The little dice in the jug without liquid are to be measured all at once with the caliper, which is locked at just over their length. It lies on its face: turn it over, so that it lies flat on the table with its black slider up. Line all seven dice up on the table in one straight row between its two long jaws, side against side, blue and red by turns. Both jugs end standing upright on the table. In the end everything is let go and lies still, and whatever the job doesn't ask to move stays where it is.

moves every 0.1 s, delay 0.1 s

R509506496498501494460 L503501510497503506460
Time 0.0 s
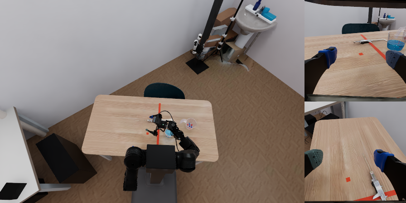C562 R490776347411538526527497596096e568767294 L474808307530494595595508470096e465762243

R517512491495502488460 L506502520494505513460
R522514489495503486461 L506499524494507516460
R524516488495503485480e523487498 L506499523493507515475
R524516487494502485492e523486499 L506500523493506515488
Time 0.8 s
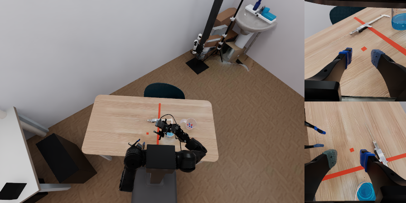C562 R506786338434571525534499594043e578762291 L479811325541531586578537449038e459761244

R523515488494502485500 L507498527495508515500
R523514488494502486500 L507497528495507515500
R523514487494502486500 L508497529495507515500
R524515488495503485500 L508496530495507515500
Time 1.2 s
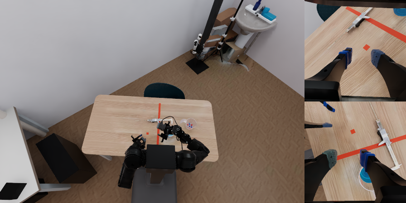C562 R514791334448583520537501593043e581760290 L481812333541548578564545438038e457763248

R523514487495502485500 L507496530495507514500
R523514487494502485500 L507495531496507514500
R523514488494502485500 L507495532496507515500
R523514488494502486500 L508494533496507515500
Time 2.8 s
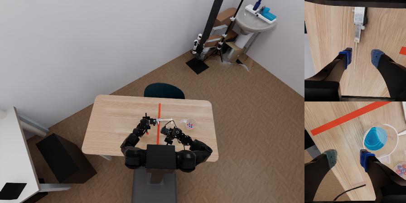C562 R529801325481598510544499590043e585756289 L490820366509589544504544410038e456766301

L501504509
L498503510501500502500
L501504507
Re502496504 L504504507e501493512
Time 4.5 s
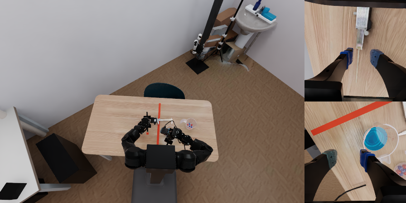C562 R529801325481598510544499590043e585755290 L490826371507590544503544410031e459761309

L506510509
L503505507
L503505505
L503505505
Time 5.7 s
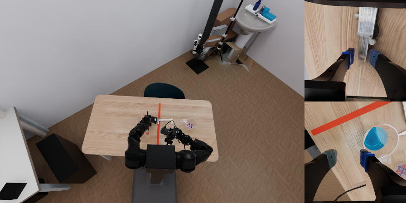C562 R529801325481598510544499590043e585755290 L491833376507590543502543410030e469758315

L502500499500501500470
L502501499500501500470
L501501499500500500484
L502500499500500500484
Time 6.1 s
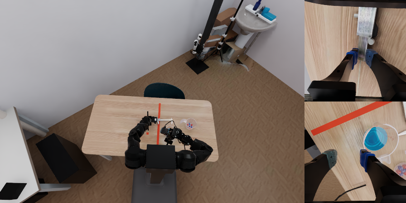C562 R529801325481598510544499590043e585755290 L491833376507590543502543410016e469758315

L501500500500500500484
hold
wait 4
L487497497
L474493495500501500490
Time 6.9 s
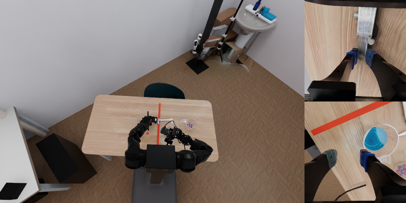C562 R529801325481598510544499590043e585755290 L492832375509590543501543410016e466758314

L462495493501501500490
L455499491501501501490
L466500492
L470500490499503501490
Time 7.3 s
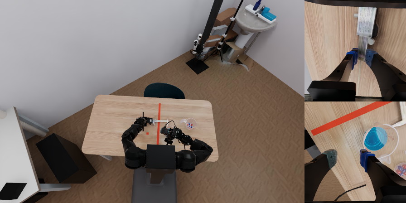C562 R529801325481598510544499590043e585755290 L479831373509590543499544410016e456758311

L471499488500506500490
L475500485500509500490
L477501482500510501490
L488501481500511501490
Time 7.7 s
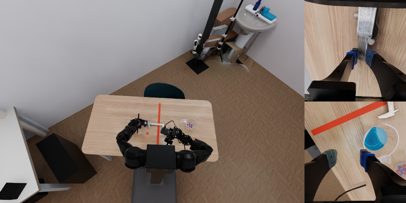C562 R529801325481598510544499590043e585755290 L469831367514590542488543411016e447756307

L494501480501513500490
L498501479500514499490
L499501478500514500490
L499500479500514501490
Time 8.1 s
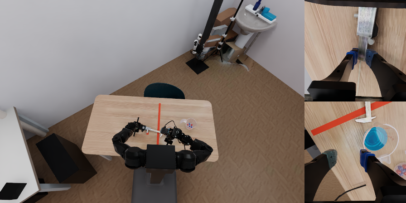C562 R529801325481598510544499590043e585755290 L469832359522590538471544415016e441754304

L501501479500515500490
Re501496503 L499500488500508500490e495502490
Re501496503 L498500495e498504492
L500499499500499499514
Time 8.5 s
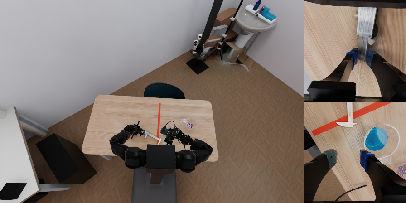C562 R529801325481598510544500590043e586754291 L469833354526590535460543419016e438753301

L500499500500500499514
L500499501501500499511
hold
hold
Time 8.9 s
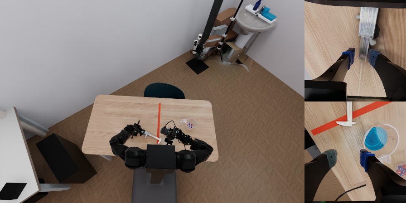C562 R529801325481598510544499590043e586754291 L469832354527590535460544419029e438754301

hold
hold
L496486495
L494472490499500500500
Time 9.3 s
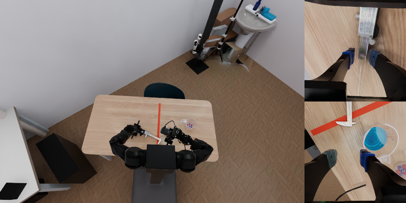C562 R529801325481598510544499590043e586754291 L469831354528590535460544419029e437753300

L492478493
L493484491498497497500
L496484484495494493500
L500484480494492489526
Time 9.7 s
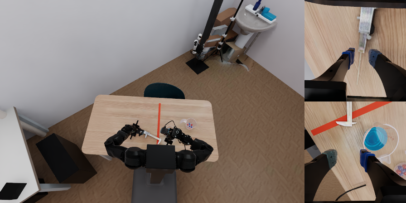C562 R529801325481598510544499590043e586754291 L469822349532589533466543416029e431748296

L499488478492491489526
R487505505 L500491476491492488514
R474511511500499500500 L500491477491492488500
R476508508 L499495485494495493500
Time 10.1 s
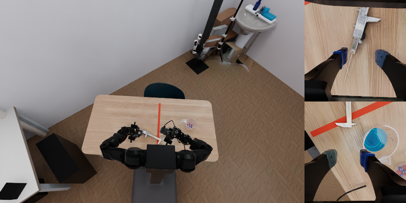C562 R526804327482598510544499590043e583756293 L469817341543586527484537408054e427744291

R474507509 L500495485495495493500
R471511512500498500500 L504492481493492489500
R476507508 L501495485494495493500
R473507508 L500495485494495493500e495488497
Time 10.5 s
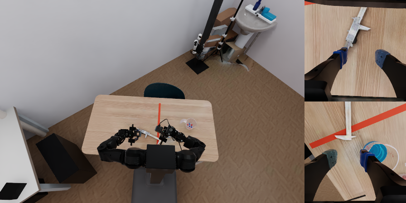C562 R517807331481598509543500590043e574760298 L469815335550583524495530405054e424740287

R470511513 L503491483493492488500e494486495
R475507508 L499493487495495493500
R473506508 L499493488496495493500
R469510512500498501500 L503491482493493489500
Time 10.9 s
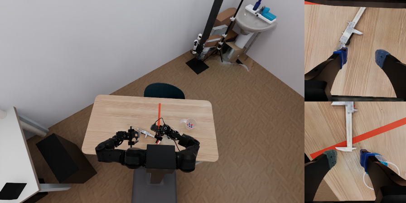C562 R510811335482598509543500590043e567762302 L470812330558579522506523403054e423737286

R476507508 L501495485494495493500
R477507506 L500496486495495494500
R478510508e474506502 L502494486494494492500
R477510506e473506501 L501495484493495492500
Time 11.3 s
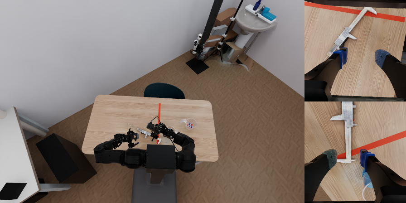C562 R502815340483598510542498591043e558764305 L471808324566572521518513402054e421734283

R482504502 L500498490496497496500
R487507498 L500498492497498497500
R490509500 L502497492497497496500
R491510500 L501497491497497496500
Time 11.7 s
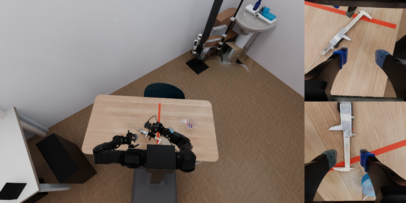C562 R498818342481598510543499591043e552765306 L471807321569569521523507403054e421732282

R491508499 L501498492497498496500
R492507498 L500498494498498497500
R492506498 L501499494498498497500
R492507499 L501499494498498497500
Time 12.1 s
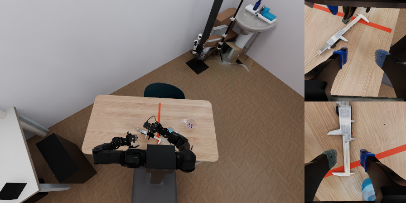C562 R496821343481598510543499590043e550765307 L471806319572566521526503403054e420731282

R492507499 L501499494498498497500
R494504499 L500499496
R496501498 L500500497
R497500498
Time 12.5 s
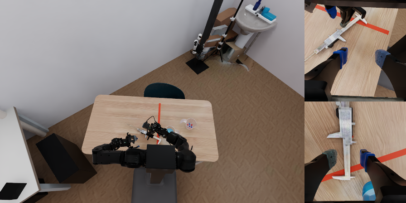C562 R494823343481598509543500590043e548765307 L471805318573565521527501404054e420730281

R497500498
R497500497
R497500497
R498500498
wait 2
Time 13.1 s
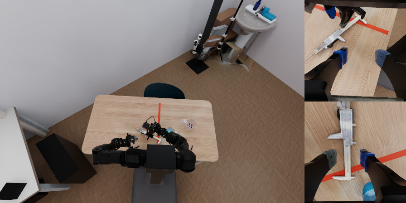C562 R494822343481598510542499591043e547765307 L472805317573565521527500404054e420730281

hold
hold
R502510496499500498488
R505517493499501497488
R506518491498501496494
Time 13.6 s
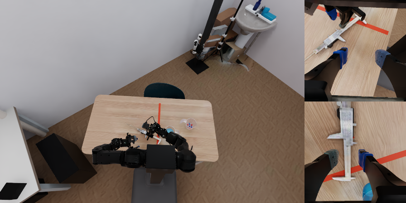C562 R494825342482598509542499591033e547765306 L472805317573565521527500404054e420730281

R504515494498501498500
R501512497
R502511498500501499500
R502508498
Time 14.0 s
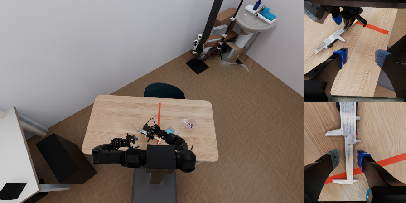C562 R496830340485598508542499591032e545766305 L472805317573565521527500404054e420730281

R501507498
R500508499e493503495
R501509499e492503495
R499508498
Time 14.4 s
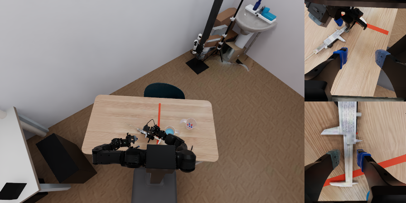C562 R496833340486599508542498591032e544767304 L472805317573565521527500404054e420730281

R499504500
hold
hold
hold
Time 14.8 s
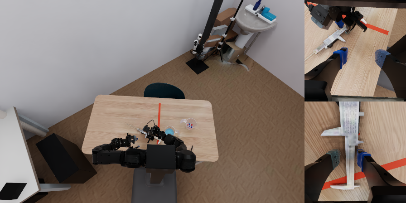C562 R496835339486599508542499591032e543767304 L472805317573565521527500404054e420730281

R501500501500501500468
R500500501500501500468
R500500501500500500483
R500500501500500500485
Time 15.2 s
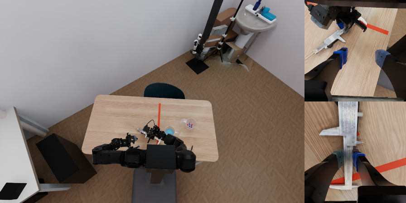C562 R496834340485599508543499590016e543767304 L472805317573565521527500404054e420730281

R501500500500500500485
R501500500499500499485
hold
hold
hold
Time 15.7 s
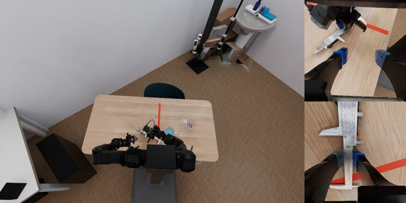C562 R496835340485599508543499590016e543767304 L472805317573565521527500404054e420730281

hold
R501486498501499502490
R502472497501498504490
R501470496503497512490
R505477494505496516490
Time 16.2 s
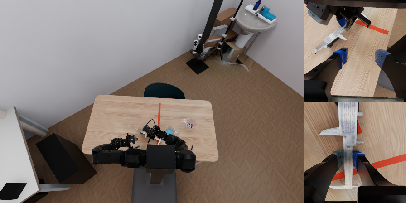C562 R495828338482598508540500592016e548767303 L472805317573565521527500404054e420730281

R509483490504495517490
R510485488504495517490
R509484490504495518490
R509484489504494519490
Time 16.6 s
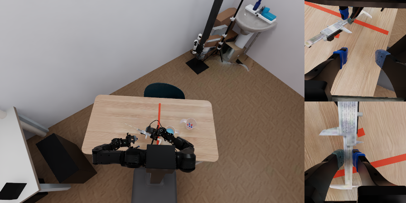C562 R496820335458590512532503595016e560768297 L472805317573565521527500404054e420730281

R510484489504495518490
R510485488504495518490
R509484488504494518490 L507492498502502493500
R510484488504494518490 L515485497505505486500
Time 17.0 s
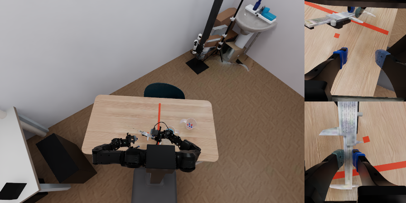C562 R499813329432573511520504598016e572766291 L473803317577561521527501404054e420731281

R509483489505495518490 L516484495505506484500
R509483488504495518490e520487496 L517485495505505483500
R508482487504494518490e518486499 L517485495505505483500
R509483489505493517490 L517485495505505484500
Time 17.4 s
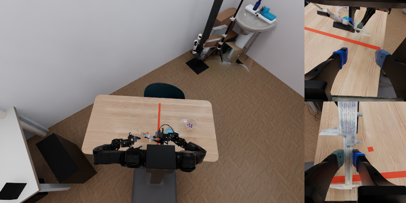C562 R501807323415552508511501599016e579763287 L480796315591538518519502402054e421733282

R509482492504494518490 L517484496506505484500
R508483491504495518490 L518484495506505483500
R508484488504494517490 L518484495505505483500
R507484487503494518490 L518484495505505483500
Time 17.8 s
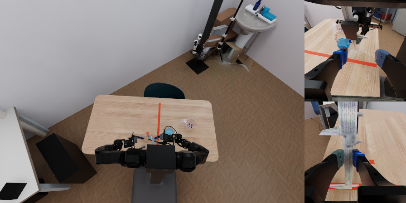C562 R503799320404528504502494600016e582760287 L486788313598513514513506401054e423738282

R507484487503494518490 L518484496506505483500
R507483488503494518490 L518484496506505483500
R507483488503494518490 L518483497506505483500
R506483489504494519490 L518483497507505483500
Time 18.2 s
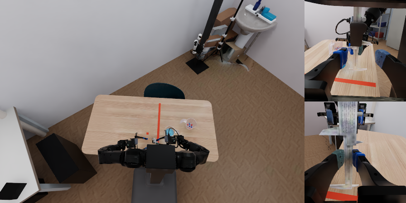C562 R507792314400503494494488599016e582760286 L493781311599488507508511401054e425744283

R502489493502497512490 L512490499504503490500e509515499
R499495498500499504490 L505498501501501497500e505508497
R498495499
R498495499 L500502499
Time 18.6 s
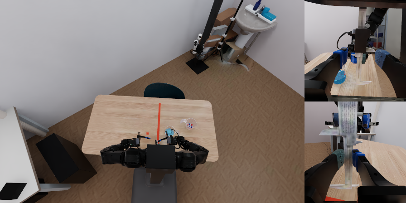C562 R508791313400496492492486599016e581761287 L496778310598479504507514401054e427748283

R498495499
R499495499
R499496499
R499497500
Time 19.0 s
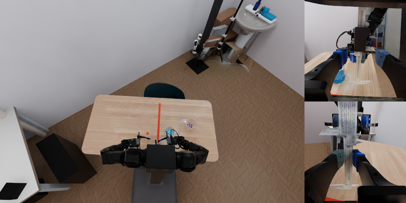C562 R507790313401495492492486599016e581761287 L496779310598479504507514401054e427748283

hold
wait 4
L509498501500500498493
L517496502500500497493
L519495502500501497500
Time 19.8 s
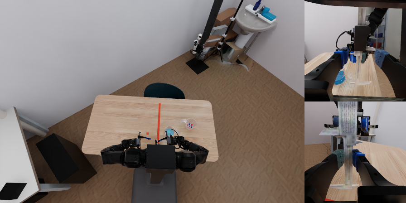C562 R507790313401494491492486599016e581761287 L499779310597478504507513401049e428749283

L516494502501501497500
L512494502
L510494502
L509495502
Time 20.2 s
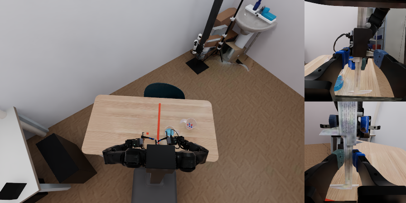C562 R507790313401494491492486599016e581761287 L504777310597476503506513401048e430752284

L508496502
L508496502
L508495502
L506495501
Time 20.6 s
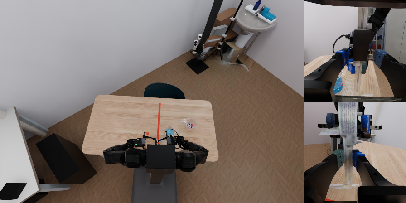C562 R507790313401494491492486599016e581761287 L507777310597476503506513401048e430752284

L503496501
L501498502
L501498502500499499460
L501498502500499499460
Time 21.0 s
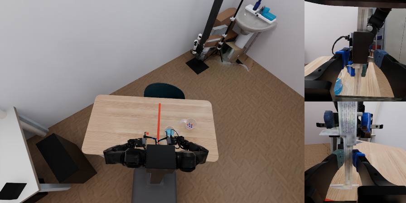C562 R507790313401494491492486599016e581761287 L507776310597475503506513401033e431753284

L500499501500500500467
L500499500501500500471
L500499500501500500471
L500499500500500500471
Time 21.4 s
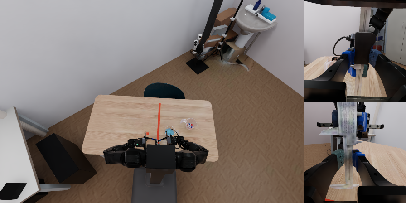C562 R507790313401494491492486599016e581761287 L507776311597475503507513401029e431753284

L500500500
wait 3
R500500500500500500521
R500500499500500500521
R500501499500500500516
R501502499
R501502500
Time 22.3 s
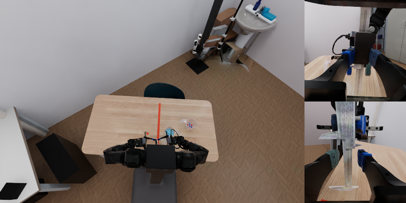C562 R507789313401492491493486599035e581760287 L508777311597477503506513401029e431753284

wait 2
R515502501
R530503503
R525506504500501497500
R525507506499505495500 L496507507496497506490
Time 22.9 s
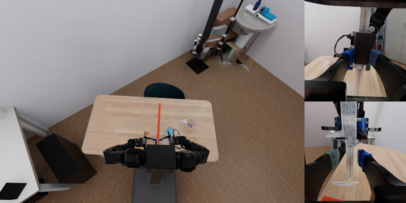C562 R514790313401491492493486599035e583759286 L507776311597476503507513401029e430752284

R529506505498508496500 L491515515493494512490
R533508506496514494500 L487518518492493515490
R531510506494517493500 L487518518491493515490
R530510503493517493500 L487517517491493515490
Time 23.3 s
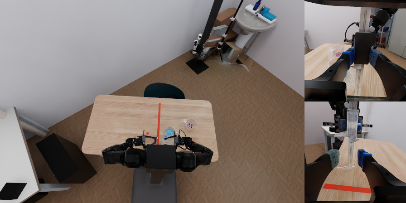C562 R524791316400496508509491599035e588755282 L504783318599495515515503401029e429750284

R529510503493517493500 L487516518492494516490
R529510503494517492500 L487516518492494515490
R529509503494517492500 L487515519493493515490
R529509502493517493500 L487516518492493515490
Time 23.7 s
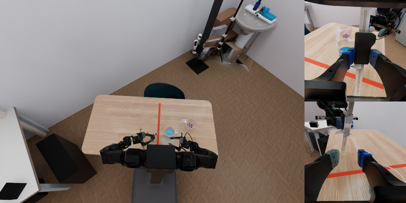C562 R534794319406505533533497594035e592750276 L499791325595520524525496403029e427747284

R529509502493517493500 L487515518492494515490
R529509501493517493500 L488515519492494515490
R529508502493517493500 L488514519493493515490
R528509501493516492500 L488514519493493515490
